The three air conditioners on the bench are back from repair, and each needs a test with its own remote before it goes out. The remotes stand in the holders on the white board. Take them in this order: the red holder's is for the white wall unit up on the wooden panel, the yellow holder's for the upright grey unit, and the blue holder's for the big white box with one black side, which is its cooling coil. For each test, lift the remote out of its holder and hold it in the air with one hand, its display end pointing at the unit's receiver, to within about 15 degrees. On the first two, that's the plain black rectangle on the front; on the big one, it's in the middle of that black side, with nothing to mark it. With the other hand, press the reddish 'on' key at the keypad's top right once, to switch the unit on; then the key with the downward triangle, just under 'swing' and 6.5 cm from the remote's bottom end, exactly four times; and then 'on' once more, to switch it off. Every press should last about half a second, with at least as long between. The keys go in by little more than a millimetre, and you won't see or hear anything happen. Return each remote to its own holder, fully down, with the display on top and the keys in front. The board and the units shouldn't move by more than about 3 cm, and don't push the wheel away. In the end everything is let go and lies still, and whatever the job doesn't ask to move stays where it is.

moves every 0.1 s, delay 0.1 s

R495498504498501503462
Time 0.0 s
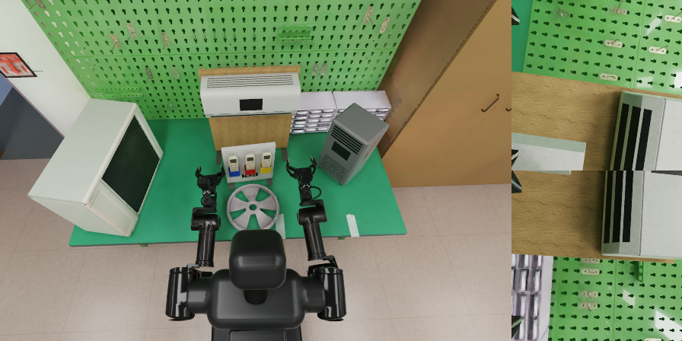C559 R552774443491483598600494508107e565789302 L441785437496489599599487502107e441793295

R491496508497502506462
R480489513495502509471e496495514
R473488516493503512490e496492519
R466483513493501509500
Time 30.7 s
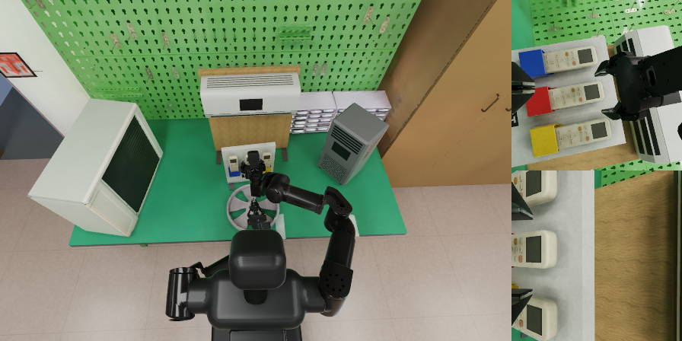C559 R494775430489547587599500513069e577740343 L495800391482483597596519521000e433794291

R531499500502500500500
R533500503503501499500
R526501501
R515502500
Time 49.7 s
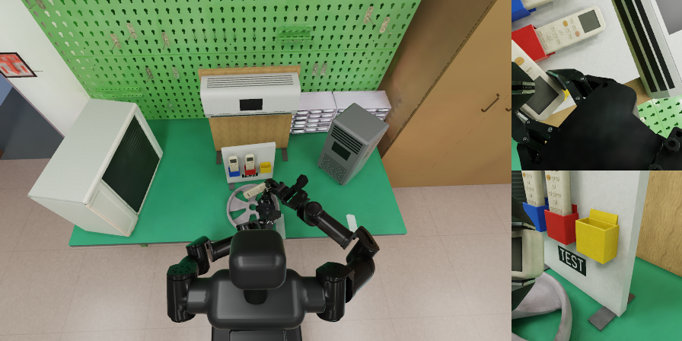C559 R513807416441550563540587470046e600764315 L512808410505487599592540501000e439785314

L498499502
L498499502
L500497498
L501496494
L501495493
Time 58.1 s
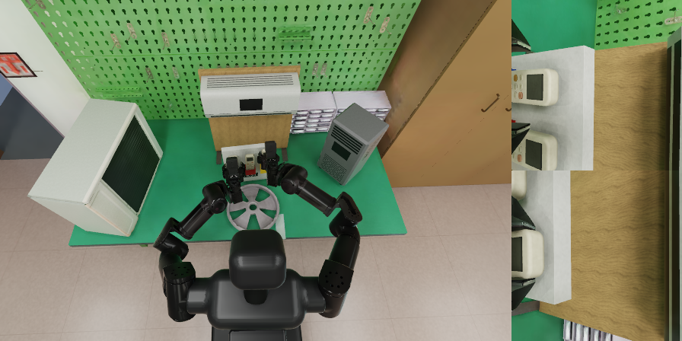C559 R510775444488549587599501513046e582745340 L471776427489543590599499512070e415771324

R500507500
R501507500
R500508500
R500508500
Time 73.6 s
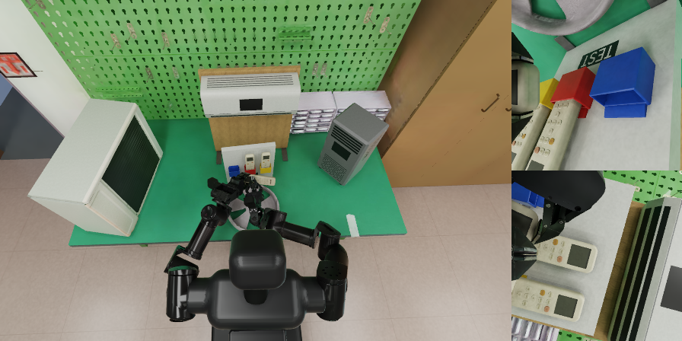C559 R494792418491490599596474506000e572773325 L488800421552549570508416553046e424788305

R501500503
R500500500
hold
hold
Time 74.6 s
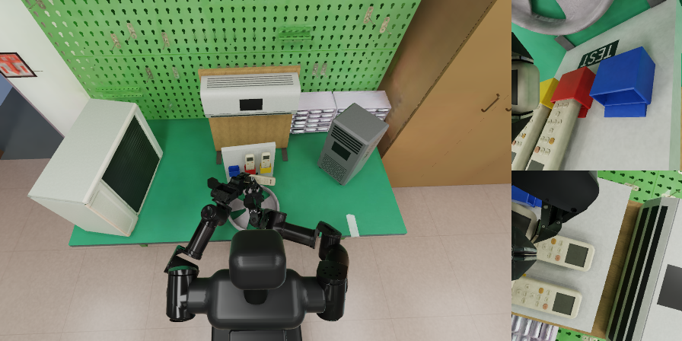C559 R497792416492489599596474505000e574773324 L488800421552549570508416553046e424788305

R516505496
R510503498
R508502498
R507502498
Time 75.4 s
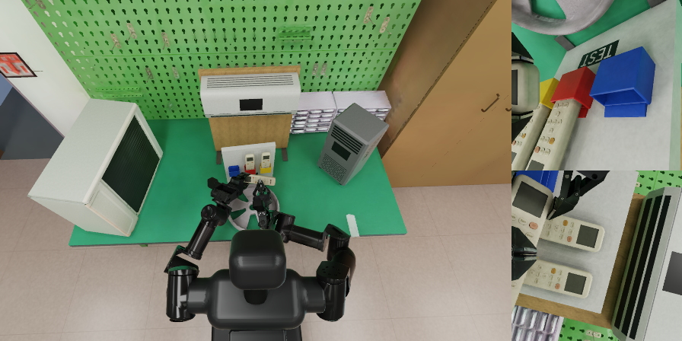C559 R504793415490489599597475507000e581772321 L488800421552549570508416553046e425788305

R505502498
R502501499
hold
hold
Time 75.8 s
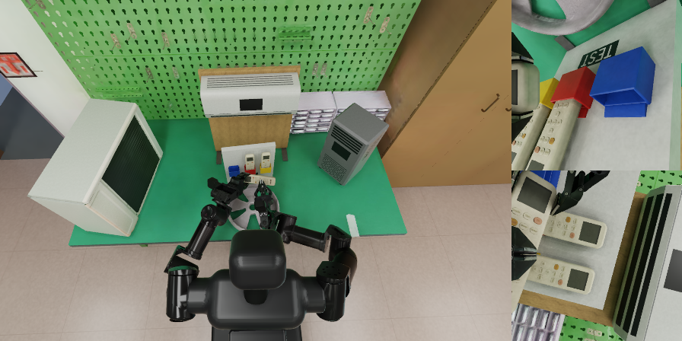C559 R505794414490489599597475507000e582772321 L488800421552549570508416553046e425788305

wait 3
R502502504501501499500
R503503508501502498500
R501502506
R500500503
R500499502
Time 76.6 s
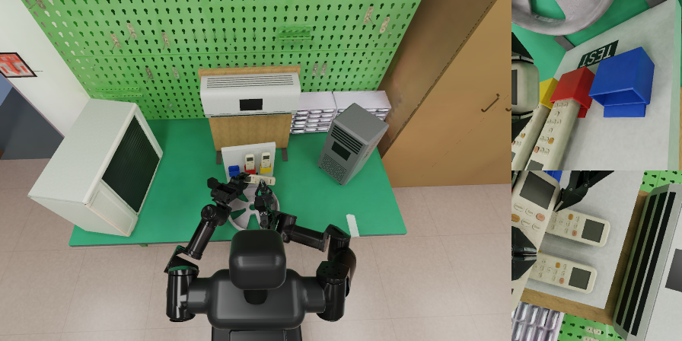C559 R506795416491488599596473505000e582772321 L488800421552549570508416553046e424788305

hold
R500497499500500501500
R499495495
R500496496
hold
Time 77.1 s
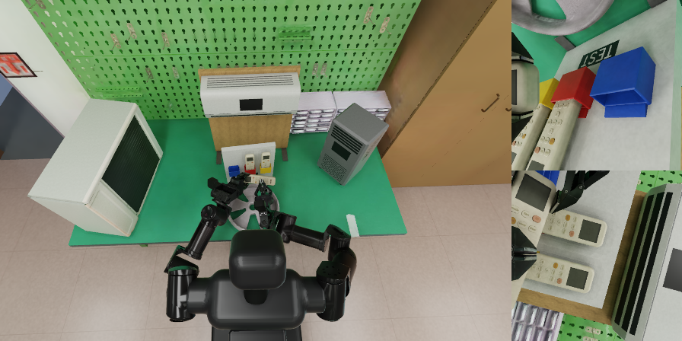C559 R506793415491488599596474506000e582772321 L488800421552549570508416553046e425788305

hold
hold
R502503504
R502505507
R500503505
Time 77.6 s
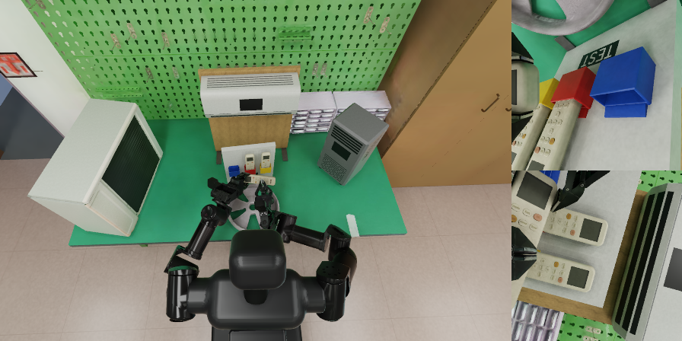C559 R506794416491488599596474505000e582772321 L488800421552549570508416553046e425788305

R499501502
hold
hold
R499498498500498501500
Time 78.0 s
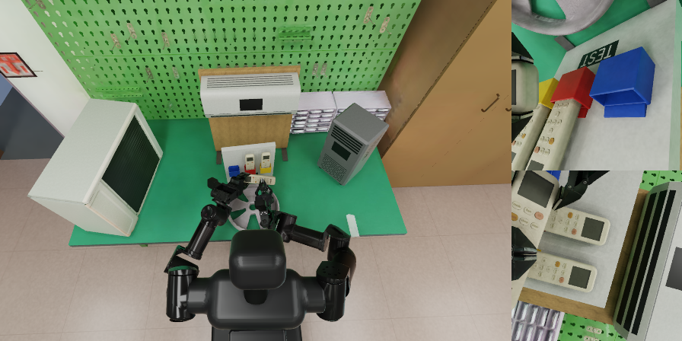C559 R506795416492488599596474505000e582772321 L488800421552549570508416553046e425788305

R498496494500497502500
R500497495
R500500498
hold
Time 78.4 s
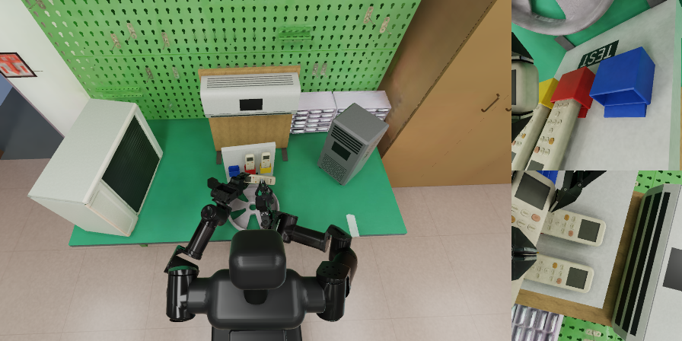C559 R506793415489488599597476507000e583772321 L488800421552549570508416553046e425788305

hold
R501503503
R501506507
R500504505
R499501502
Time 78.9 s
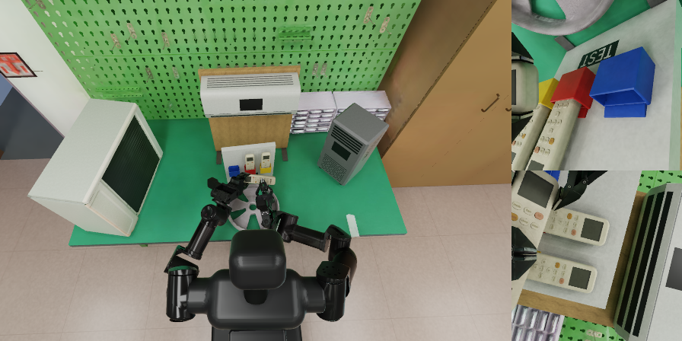C559 R507795417489488599597476508000e582772321 L488800421552549570508416553046e425788305

hold
hold
R499498497
R498496494500498501500
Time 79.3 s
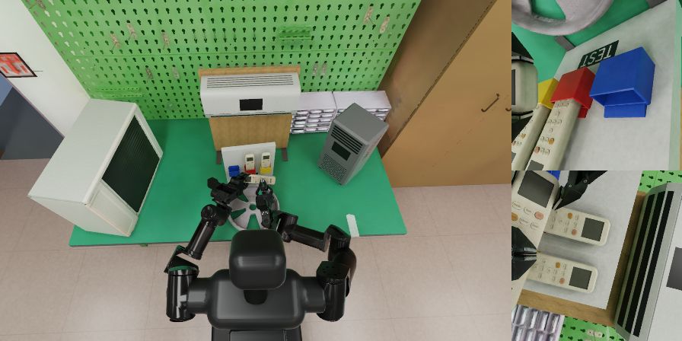C559 R506795416489488599597476508000e582772321 L488800421552549570508416553046e425788305

R500497495
R501500498
hold
hold
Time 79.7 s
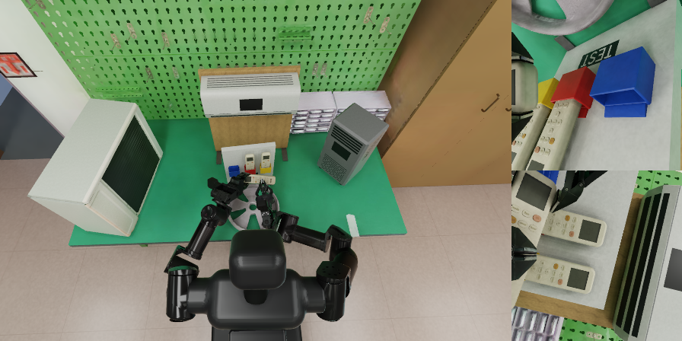C559 R506794415488488599597476509000e583772321 L488800421552549570508416553046e425788305

R500502503
R501504507
R501503505
R500500502
hold
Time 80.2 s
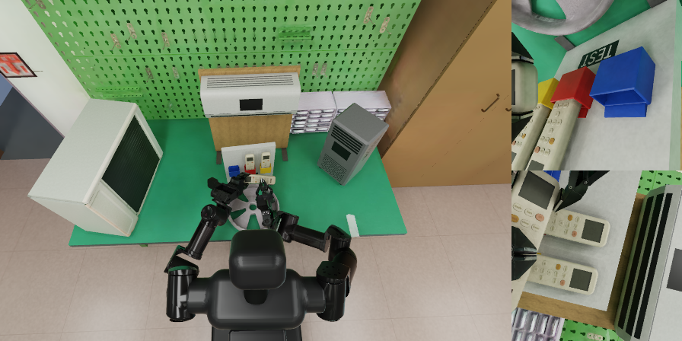C559 R506795417487488598597476509000e582772321 L488800421552549570508416553046e425788305

hold
R500498498
R500496495
R486492498
R474491502
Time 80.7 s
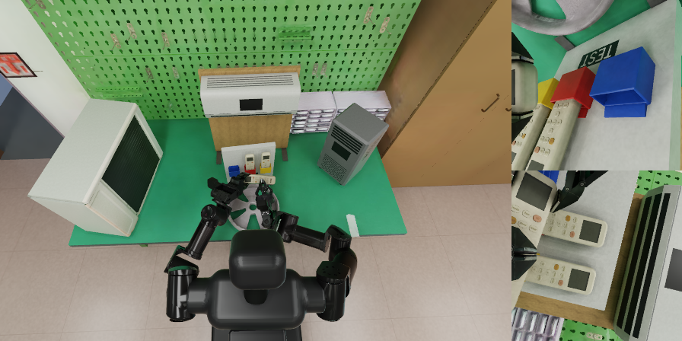C559 R505794416488489599597476509000e581772321 L488800421552549570508416553046e425788305

R476491502
R482493504
R484495506
R487495505e487504501
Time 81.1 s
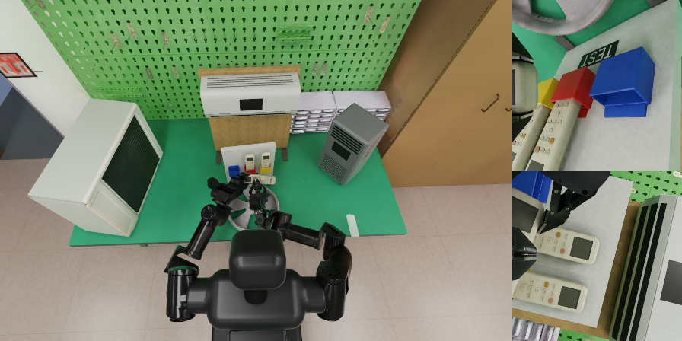C559 R496792417488488599597476509000e576773323 L488800421552549570508416553046e425788305

R493498503e492504499
R499504504
R500505506
R500502504
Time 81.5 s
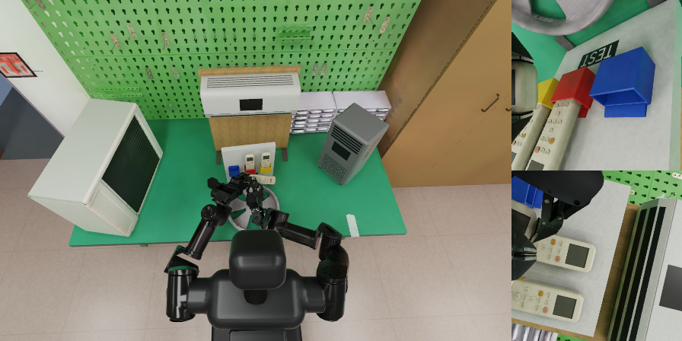C559 R494792419487488598597477509000e573774324 L488800421552549570508416553046e425788305

R501501502
R502501501
R502501501
R501497497
R500494492
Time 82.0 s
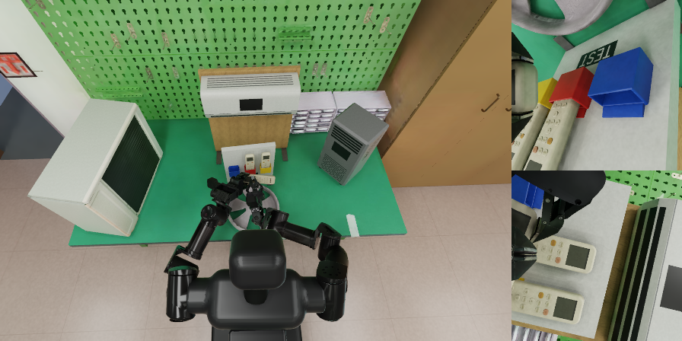C559 R494792419488488599597476509000e573774323 L488800421552549570508416553046e424788305

R500496490
R501501492
R502504492
R502504492
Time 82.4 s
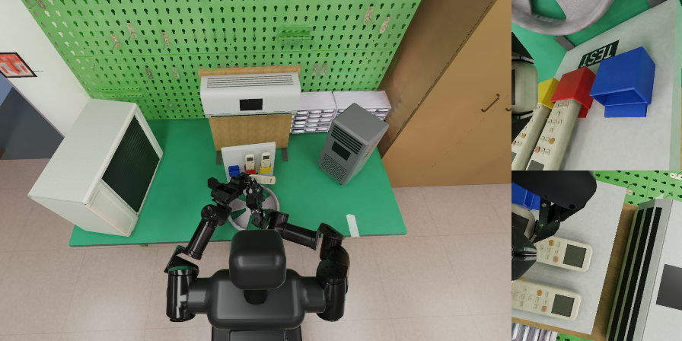C559 R495791416488488599597477509000e574774323 L488800421552549570508416553046e425788305

R501503492
R501502495
R501502498
hold
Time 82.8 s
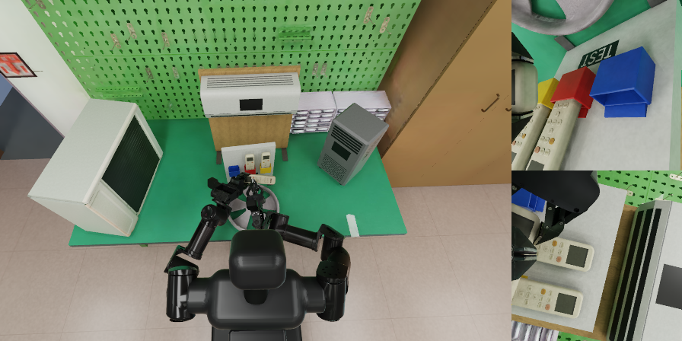C559 R495791414488488599597477509000e575774322 L488800421552549570508416553046e424788305

hold
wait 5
R499499497 L499498502502502504490
R499498495 L498495503503503507490
R499499492 L495491506505504511490
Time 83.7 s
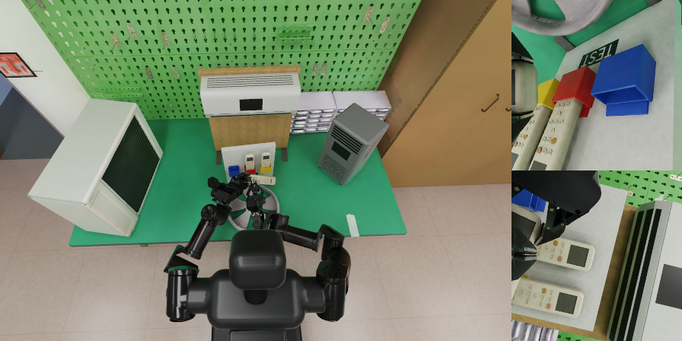C559 R495791413488488598597477509000e576774322 L488799421551550570513415551046e423787306

R499499490501500501500 L494489507506505514490
R498500489 L492486507507505516490
R498501489 L492485506508506517490
R499501491 L493482504508506517490e484485515
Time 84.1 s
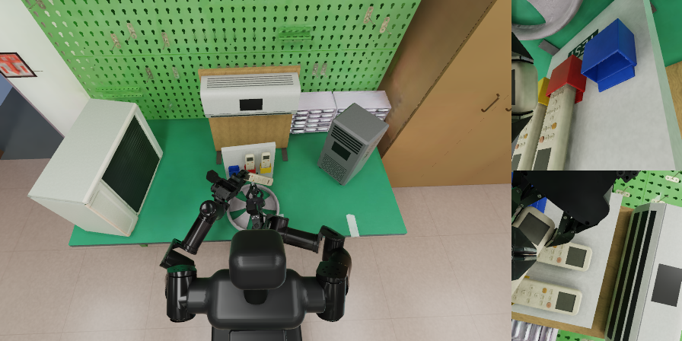C559 R494791409488487598597478509000e577775321 L485795423545555570536417542046e419783311

R500501492 L492481503507505517490
R501501493 L493479502508505517490
R501502493 L493479502508505517490
R501503494 L492478502507505518490
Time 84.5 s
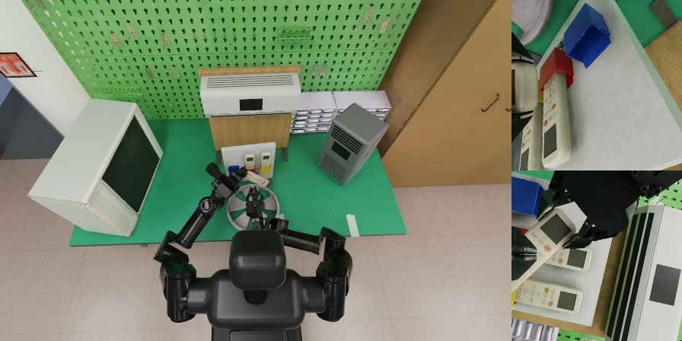C559 R495791406488487598597478509000e578775320 L483788423536559572558425532046e413777316

R501503494 L491476502507505518490
R501502494 L491475503507504518490
R501502494 L491475503507503518490
R502502494 L491474503508503518490
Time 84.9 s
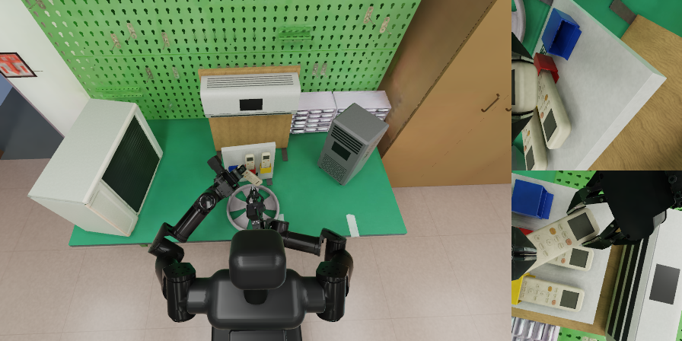C559 R495792404488487598597478509000e579776319 L479780424524561575578441522046e410771321

R502502494 L491474504508502518490
R502502494e503505492 L491475504507502518490
R502503493e503505491 L491475504506502518490
R503503493 L490475505507501518490
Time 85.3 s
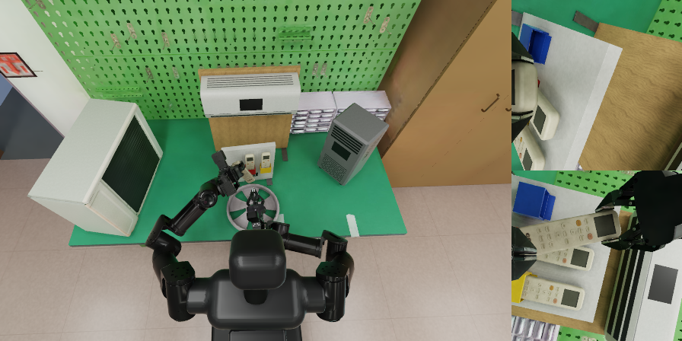C559 R495793402487487598597477509000e580776317 L476772424513560579590460516046e408765325

R503502494 L491475505507501518490
R503501494 L492478505506501518490
R503502493 L492479507506501518490
R502502493 L493484510505500517490
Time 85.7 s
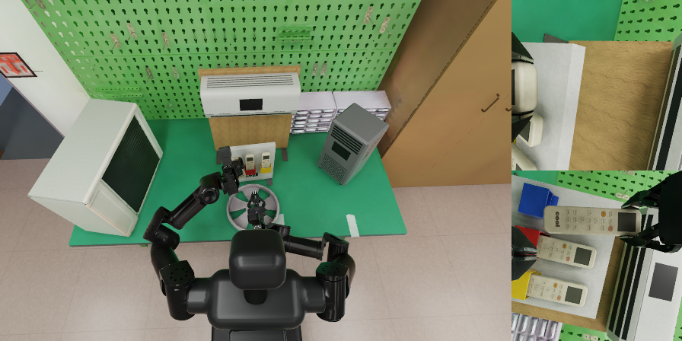C559 R497793399488487598597478509000e581777315 L472764426499555584598484512046e408758331

R502502494499500499500 L494487512504500516490
R501502497 L496494517502500509490
Re500504493 L496498520
Re499505493 L497501519
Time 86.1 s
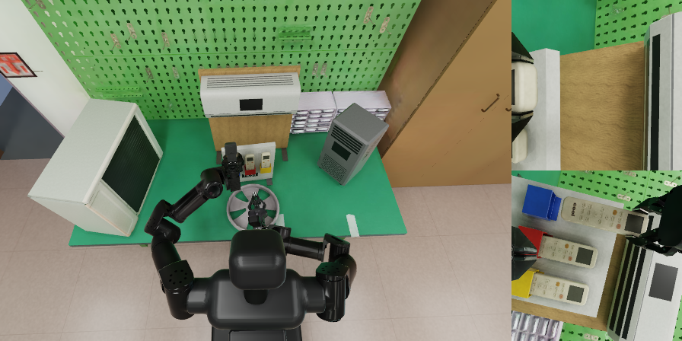C559 R497794397487487598597476510000e582777314 L470761432490551586599500511046e410752335

L498500513
L498503509
R499498500 L498505507
L498506505
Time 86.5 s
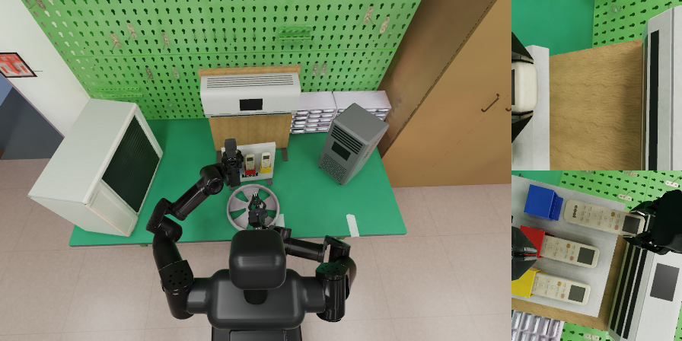C559 R497794397487488598597477509000e582778313 L470762436490551586599501511046e412751336

L499506505
L499507505
L499508505
L499506504
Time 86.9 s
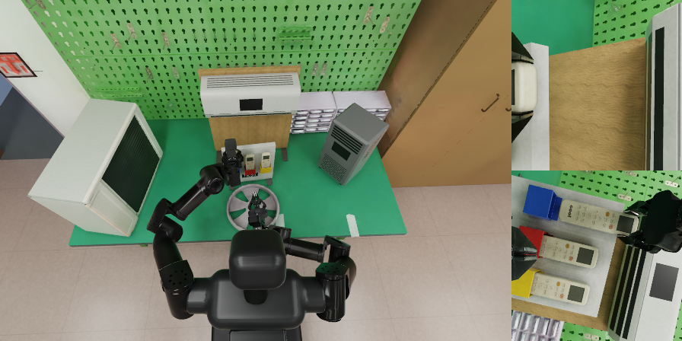C559 R497794397488488598597477509000e582778313 L469765437490551586599500511046e412752336

L499503502
hold
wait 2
L499502501
L499505502500500501490
